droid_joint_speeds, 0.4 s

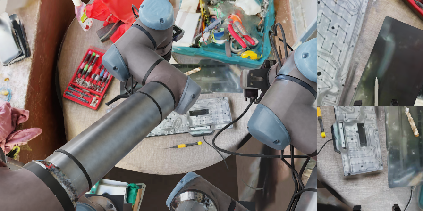R joints 58 -118 126 -107 -84 59, 360 -250 253, 17 0 -98, 98 0 17, 38. L joints 53 -85 114 -119 -90 29, 462 28 149, 0 0 -100, 91 42 0, 35. Camera 81 -6 976, 31 4 -95, 4 -100 -2

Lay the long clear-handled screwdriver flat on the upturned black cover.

[0.00, 0.00, 0.00, 0.00, 0.00, 0.00, 0.57, 0.09, -0.20, 0.07, 0.12, 0.00, 0.09, 0.59]
